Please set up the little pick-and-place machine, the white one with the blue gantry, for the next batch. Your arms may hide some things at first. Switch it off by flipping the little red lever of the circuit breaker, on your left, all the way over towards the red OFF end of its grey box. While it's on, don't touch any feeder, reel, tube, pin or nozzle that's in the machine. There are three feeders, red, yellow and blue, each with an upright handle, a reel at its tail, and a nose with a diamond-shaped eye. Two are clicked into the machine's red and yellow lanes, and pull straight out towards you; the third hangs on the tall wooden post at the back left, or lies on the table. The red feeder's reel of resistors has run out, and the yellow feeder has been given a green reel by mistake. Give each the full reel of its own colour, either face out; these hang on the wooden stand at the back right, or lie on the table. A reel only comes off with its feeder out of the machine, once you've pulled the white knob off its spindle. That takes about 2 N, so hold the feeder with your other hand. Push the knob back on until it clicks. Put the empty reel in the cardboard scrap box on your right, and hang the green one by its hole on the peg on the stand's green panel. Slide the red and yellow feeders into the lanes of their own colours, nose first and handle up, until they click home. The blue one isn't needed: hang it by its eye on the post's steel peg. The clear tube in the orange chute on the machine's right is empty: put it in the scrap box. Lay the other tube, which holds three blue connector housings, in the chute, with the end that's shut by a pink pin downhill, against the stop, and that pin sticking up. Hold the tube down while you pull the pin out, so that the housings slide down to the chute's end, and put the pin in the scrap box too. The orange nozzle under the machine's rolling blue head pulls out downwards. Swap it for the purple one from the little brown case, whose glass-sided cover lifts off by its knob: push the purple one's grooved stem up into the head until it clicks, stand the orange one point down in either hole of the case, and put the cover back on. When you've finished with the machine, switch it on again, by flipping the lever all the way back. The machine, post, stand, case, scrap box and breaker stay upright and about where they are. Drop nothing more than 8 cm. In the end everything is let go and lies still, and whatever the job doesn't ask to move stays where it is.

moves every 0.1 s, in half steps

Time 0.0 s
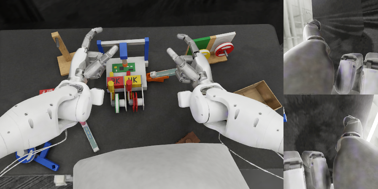C568 R525656355417477551466448421096e606625263 L477652356585489551456538581098e404615259

R503488492502498494500 L488498493500500504500
R507476486507496488500 L477496486497500508500
R526466478512492473500 L452490476494500522500
R540458469515488459500e555456458 L432486467493502534500e444452446
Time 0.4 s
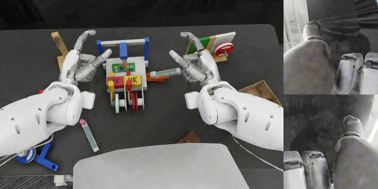C568 R528650350411487544464460416096e612619259 L471651351587500550453535581098e398609254

R577458464514484447500e573436431 L407480459492502550500e436432423
R606462456511480437500 L390480449489504563500
R621468459505482430500 L378474449491504568500
R629476462501484428500 L376474446493506570500
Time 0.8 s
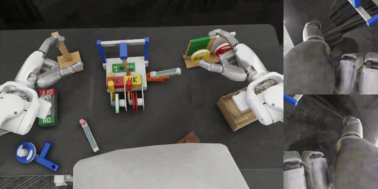C568 R546644342408525532463481409096e626606243 L451647341580539545445519581098e387595237

R631482466499488430500 L378478447493508568500
R631486468497492428500 L378480447491508568500
R623488471497494428500 L382480449491508566500
R618492473497496430500 L385480451491510564500
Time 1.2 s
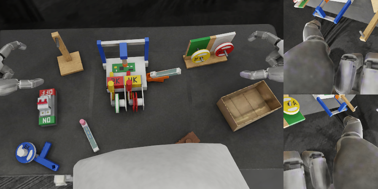C568 R577641334439576524467502406096e631604224 L422643328548581534450493586098e383590214

R602496480499498438500 L399486456492510556500
R587498485500500446500 L411488461492508548500
R571498487501500456500 L430490469493508534500
R561498489501500466500 L446492476494506524500
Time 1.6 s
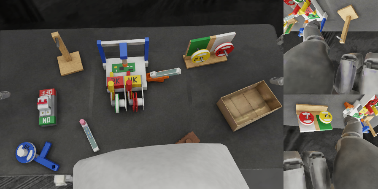C568 R595640331472593523471515406096e632605218 L405640320522594527459483590098e383590205

R541498491500500478500 L463496483497502514500
R526498496501502488500 L477498488498500506500
R512500499 L488500493
hold
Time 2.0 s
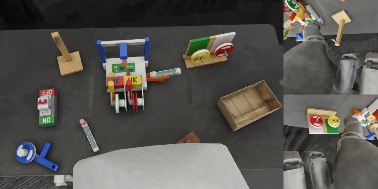C568 R600640330480595524471518406096e632605217 L401640318517595526461483590098e384589202

hold
hold
L504512500502504502500
L510524503502506502500
L520546506504512504484
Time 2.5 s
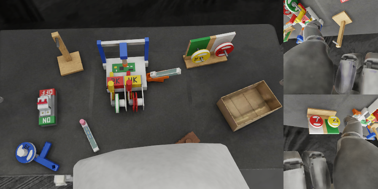C568 R600640330480595524471518406096e632605217 L402644319517595526464481591093e384589204

L526566506507516509484
L532588504517516517460
L538602505524516522465
L538598501524510522480
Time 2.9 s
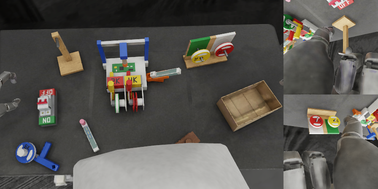C568 R600640330480595524471518406096e632605217 L409663320507592539479464591042e383590211

L532588498526506522492
L526572498525504520500
L522560500523502516500
L514542499517500511500
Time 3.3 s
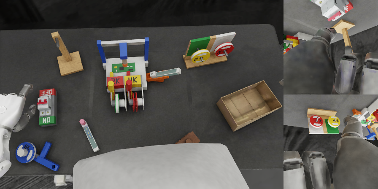C568 R600640330480595524471518406096e632605217 L414677320496583555487445583036e383593223

L510530499512500507500
L506516500508500505500
L504510500
L500510500504500502500
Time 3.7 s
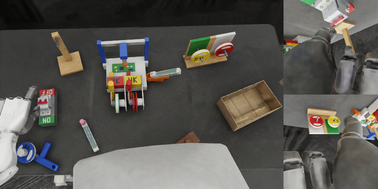C568 R600640330480595524471518406096e632605217 L415680320494580559489441580036e384596226

L500510498
L500512496504498502500
L500510496
L499514490
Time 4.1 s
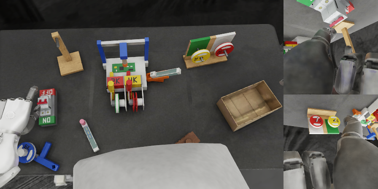C568 R600640330480595524471518406096e632605217 L415681321493579561490439578036e384600224

L498508494
L500504496
hold
hold
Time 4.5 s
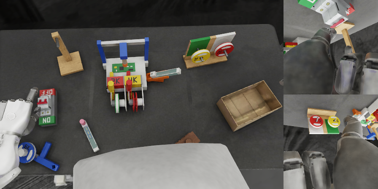C568 R600640330480595524471518406096e632605217 L415682320493579561490439578036e384601223

hold
hold
L498512504
L498524506
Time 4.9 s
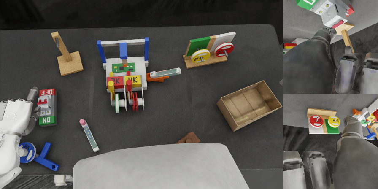C568 R600640330480595524471518406096e632605217 L415684321492579561490439578036e384602224

L499526510
L499526512
L499516512
L501506512
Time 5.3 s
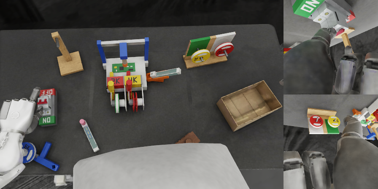C568 R600640330480595524471518406096e632605217 L414688323492579561490439578036e385606226

L499502512
L499500512e502514494
L499496512e501512492
L497498508
